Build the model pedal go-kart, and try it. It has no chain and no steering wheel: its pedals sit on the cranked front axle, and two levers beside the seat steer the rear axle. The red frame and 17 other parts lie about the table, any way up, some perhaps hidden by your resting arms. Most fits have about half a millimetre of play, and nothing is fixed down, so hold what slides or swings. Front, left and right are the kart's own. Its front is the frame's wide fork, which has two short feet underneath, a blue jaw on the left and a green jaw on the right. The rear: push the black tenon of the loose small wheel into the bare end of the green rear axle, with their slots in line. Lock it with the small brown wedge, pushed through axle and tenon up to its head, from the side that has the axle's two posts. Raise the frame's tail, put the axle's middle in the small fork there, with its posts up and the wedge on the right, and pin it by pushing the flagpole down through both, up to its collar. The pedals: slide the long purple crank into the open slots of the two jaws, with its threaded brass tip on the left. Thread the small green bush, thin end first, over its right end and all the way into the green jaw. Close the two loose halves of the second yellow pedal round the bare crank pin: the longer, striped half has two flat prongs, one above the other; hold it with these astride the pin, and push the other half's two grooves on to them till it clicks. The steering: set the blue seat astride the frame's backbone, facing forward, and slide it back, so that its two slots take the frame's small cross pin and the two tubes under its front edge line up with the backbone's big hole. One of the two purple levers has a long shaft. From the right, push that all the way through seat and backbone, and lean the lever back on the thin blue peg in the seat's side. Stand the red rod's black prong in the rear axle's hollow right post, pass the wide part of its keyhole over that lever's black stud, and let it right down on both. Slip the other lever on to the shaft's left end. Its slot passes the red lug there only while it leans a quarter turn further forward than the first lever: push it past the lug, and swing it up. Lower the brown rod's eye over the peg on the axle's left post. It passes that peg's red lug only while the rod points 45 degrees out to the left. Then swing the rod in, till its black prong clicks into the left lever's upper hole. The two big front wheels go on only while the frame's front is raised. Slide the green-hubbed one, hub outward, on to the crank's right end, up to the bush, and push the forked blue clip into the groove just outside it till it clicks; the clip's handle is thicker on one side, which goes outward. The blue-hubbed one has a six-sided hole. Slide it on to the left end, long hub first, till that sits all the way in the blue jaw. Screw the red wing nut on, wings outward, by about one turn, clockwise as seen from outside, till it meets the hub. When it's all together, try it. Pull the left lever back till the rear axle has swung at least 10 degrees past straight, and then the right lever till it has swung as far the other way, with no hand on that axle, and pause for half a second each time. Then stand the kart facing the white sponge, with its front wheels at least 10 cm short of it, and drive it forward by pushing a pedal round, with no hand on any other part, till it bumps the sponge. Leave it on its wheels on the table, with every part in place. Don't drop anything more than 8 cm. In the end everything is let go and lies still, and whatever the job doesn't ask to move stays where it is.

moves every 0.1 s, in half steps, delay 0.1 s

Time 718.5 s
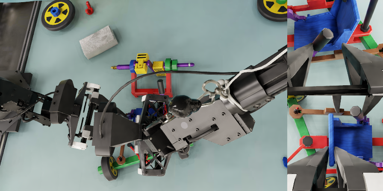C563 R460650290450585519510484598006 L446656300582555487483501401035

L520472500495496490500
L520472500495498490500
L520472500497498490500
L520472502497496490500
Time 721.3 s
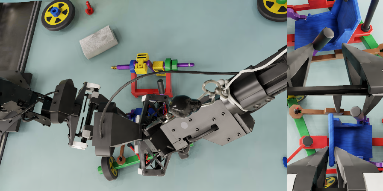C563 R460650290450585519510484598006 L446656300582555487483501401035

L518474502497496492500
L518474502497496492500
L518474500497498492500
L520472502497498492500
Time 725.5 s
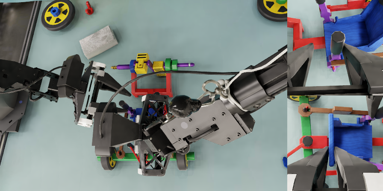C563 R460650290450585519510484598006 L449655312582555486483501402035

L515470509497496490500
L515470509497496490500
L515470511497494490500
L515470509497496490500
L515470509497496490500
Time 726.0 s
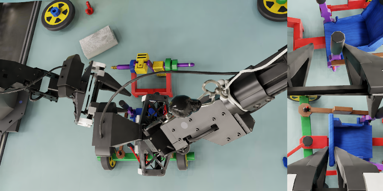C563 R460650290450585519510484598006 L449655313582555486483501401035

L515470509497496490500
R500500500500500500514 L513468509497494490500
R500502502500502500510 L509466507497492490500
R500502500500500500505 L506466503497492490500
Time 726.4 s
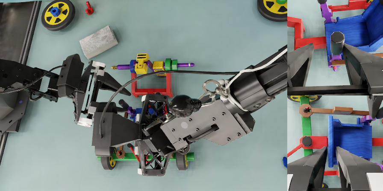C563 R460650290450584519510484598013 L449655313582555487484501401035

R502504500 L504468500497492492500
R504498498 L500464500497494492500
R506496497 L496462502497492492500
R508494499 L494460503497492490500
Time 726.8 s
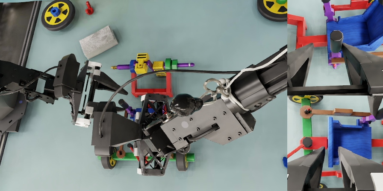C563 R460649290449584519510484598016 L448653313583555490487501401035

R508494497 L492460501497492492500
R510496497 L492460501497492492500
R510496495 L494460501495490492500
R511492493 L498458502495492492500
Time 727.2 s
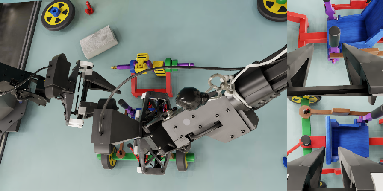C563 R461647290449584519511484598016 L444651313583555493490502400035

R515488491 L502458502495492492500
R517486488 L506458501497494492500
R517484488 L506456501497494492500
R517486488 L508456499497494492500
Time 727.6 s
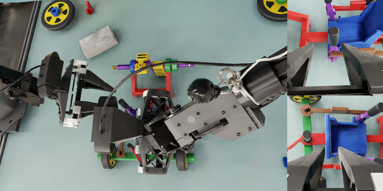C563 R462643290449584519511484598016 L443648313584555495493502400035

R517486490 L510454501495492492500
R513494493 L510454499495492490500
R509502493 L512450499495494490500
R505506494 L514454499495494490500
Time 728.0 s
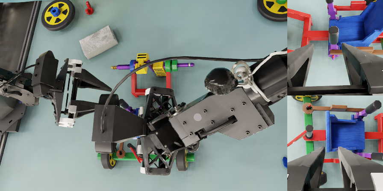C563 R464640289449584519511484598016 L441645313583556497495502400035

R505510494 L516452501495494490500
R503508494 L516452499495494490500
R503508494 L516454499495494490500
R503508494 L518458498495496490500
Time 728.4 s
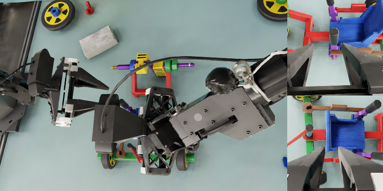C563 R464640289449584519511484598016 L440643313583556498497502400035

R503508494 L520462500495496490500
R503508494 L518464500497498490500
R503508494 L518466502497498490500
R503508494 L518466500497498490500
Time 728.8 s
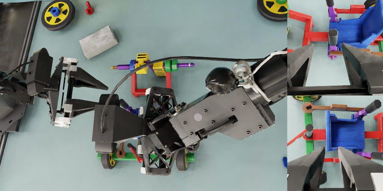C563 R464640289449584519511484598016 L440642313583556498497501400035

R503508494 L518466502497498490500
R504506496 L518466502497496490500
R502506498 L518466502497496490500
R502506498 L518466502497496490500
